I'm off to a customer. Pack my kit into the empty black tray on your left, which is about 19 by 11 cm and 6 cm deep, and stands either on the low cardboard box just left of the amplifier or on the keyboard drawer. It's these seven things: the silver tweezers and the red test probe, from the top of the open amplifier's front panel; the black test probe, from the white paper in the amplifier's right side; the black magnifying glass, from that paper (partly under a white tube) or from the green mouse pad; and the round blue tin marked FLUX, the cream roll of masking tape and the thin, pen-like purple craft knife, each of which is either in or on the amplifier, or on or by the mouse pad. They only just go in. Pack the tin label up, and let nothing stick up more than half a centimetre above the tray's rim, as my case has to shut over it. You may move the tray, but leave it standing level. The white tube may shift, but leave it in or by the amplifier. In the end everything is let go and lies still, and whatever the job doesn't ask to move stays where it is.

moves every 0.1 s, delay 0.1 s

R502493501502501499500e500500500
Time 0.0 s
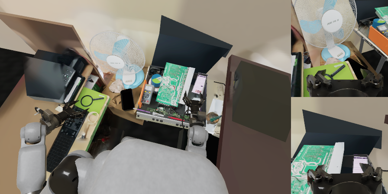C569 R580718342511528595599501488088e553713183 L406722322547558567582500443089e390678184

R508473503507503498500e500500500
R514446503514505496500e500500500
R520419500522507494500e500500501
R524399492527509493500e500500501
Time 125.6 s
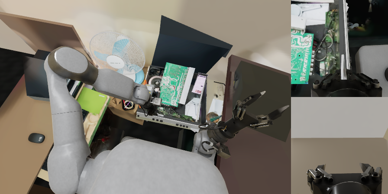C569 R600600283543417535588529461088e553713184 L523737307536593490475500403012e431601314

L491472503502494500490
L482476504503489500490
L475481504504486500490
L469488503503484500490e470487485
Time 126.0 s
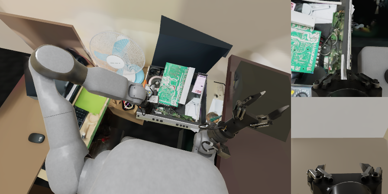C569 R600600283543417535588529461088e553713184 L516729310536593499489504401012e423597311

L467493505503482499490e472489485
L466497508503482499490
L466498509502482499490
L467498512501481499490
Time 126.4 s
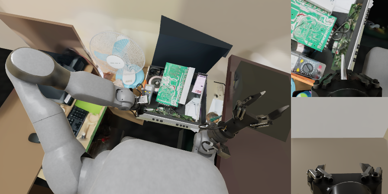C569 R600600283543417535588529461088e553713184 L500728314535593514519508402012e409595305

L468498514500481499490
L471502516500481498490
L472505518500482498490
L474511518499483499490e486506494
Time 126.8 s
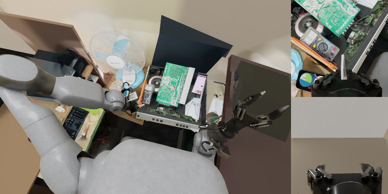C569 R600600283543417535588529461088e553713184 L489729320532592522542507409012e400598301

L476515520499483499490e490509497
L476518522498484500490
L477520522498485500490
L479520525498485500490
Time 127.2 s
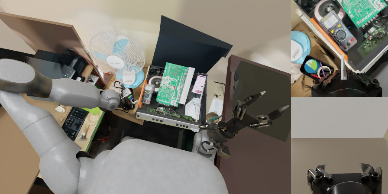C569 R600600283543417535588529461088e553713184 L480736328527593526561505421012e396602300

L480520524498485500490
L482520527498486500490e495519504
L483521527498487500490e497520505
L484521526498487500490
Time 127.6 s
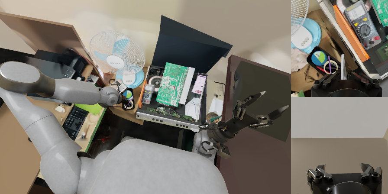C569 R600600283543417535588529461088e553713184 L472745337521594527576502434012e396609302

L490526521499491500490
L495531517499494500490
L497530511499496500490
L499531509e506526509
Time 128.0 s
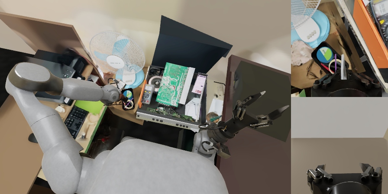C569 R600600283543417535588529461088e553713184 L469757344518594527582501443012e399617306

L501534506e506529508
L501536505
L502535506
L502535506
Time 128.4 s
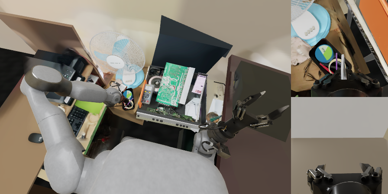C569 R600600283543417535588529461088e553713184 L469771346518594527582500443012e402627310

L501535506
L501533506e507530503
L501529506e504528500
L502524504
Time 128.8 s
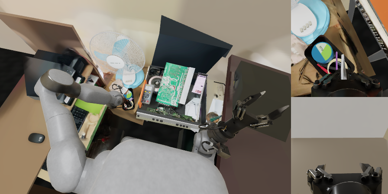C569 R600600283543417535588529461088e553713184 L469784347518595527582501443012e407637312

L502518504
L502514504
L501508504
L502506504
